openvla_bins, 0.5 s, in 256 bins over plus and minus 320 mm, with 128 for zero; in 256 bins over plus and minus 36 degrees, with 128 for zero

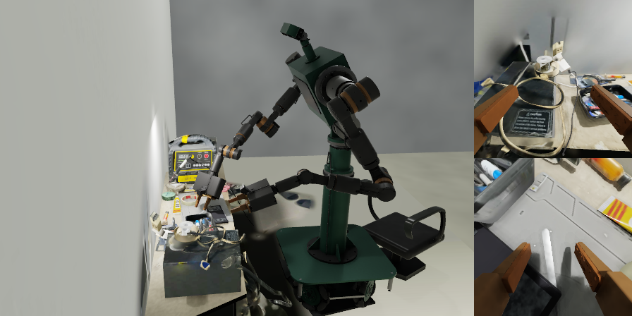R -164 219 1914, -35 93 -14, -80 -21 57, 43. L -14 169 1496, -93 36 0, -12 -33 94, 72. Camera 898, 0 -94 -34

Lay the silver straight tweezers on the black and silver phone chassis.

127 130 130 128 128 128 144 128 128 128 128 128 128 255
